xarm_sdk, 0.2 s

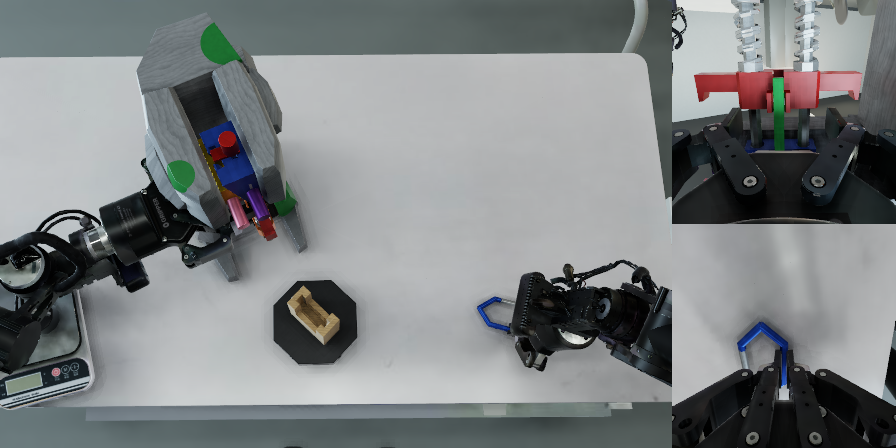R 311 -261 14, 6 26 -96, -97 23 0, 7. L 435 136 339, 45 -89 -2, 89 45 0, 77. Camera 141 18 1183, 28 1 -96, 2 -100 0
right.set_servo_cartesian([311.2, -261.1, 14.3, 179.7, 15.3, -103.6])
right.set_gripper_position(71)
left.set_servo_cartesian([435.2, 135.9, 339.0, 179.5, 88.8, 116.3])
left.set_gripper_position(753)

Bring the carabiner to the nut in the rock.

right.set_servo_cartesian([311.0, -261.0, 14.3, 179.7, 15.3, -103.6])
right.set_gripper_position(0)
left.set_servo_cartesian([433.3, 132.7, 338.6, -14.0, 88.0, -76.2])
left.set_gripper_position(643)
